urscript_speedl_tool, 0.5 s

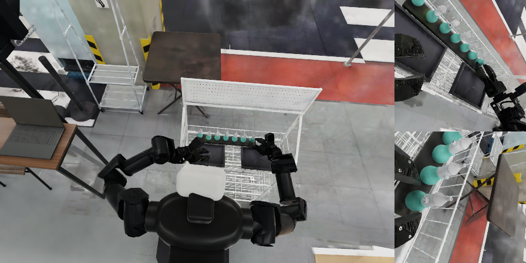R 398 1266 664, -35 59 73, 91 1 42, 49. L 84 1124 496, 66 67 33, 45 -1 -89, 25. Camera 1335, 1 87 50, 100 -2 0

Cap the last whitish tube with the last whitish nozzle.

speedl(in_tool([0.024, -0.027, -0.145, 0.00, 0.00, 0.00]), a=5) # right
rq_move(116) # right
speedl(in_tool([0.000, 0.000, 0.000, 0.00, 0.00, 0.00]), a=5) # left
rq_move(184) # left
